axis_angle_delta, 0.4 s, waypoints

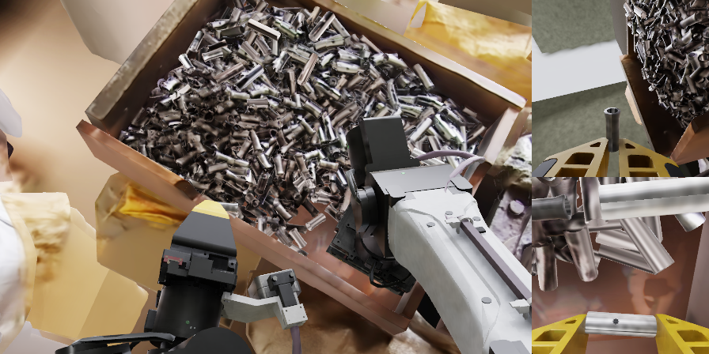R 307 -106 10, 5 -3 -100, -28 -96 2, 42. L 265 73 162, 97 13 -18, -20 16 -97, 5. Camera 108 -28 702, 36 10 -93, 27 -96 0

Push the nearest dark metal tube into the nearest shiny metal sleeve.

right position: 2.2 0.1 1.0; rotation: 0.46 -0.84 0.28 1.9; gripper: 2.0
left position: 0.0 0.0 0.0; rotation: -0.40 0.30 -0.87 0.1; gripper: 0.0
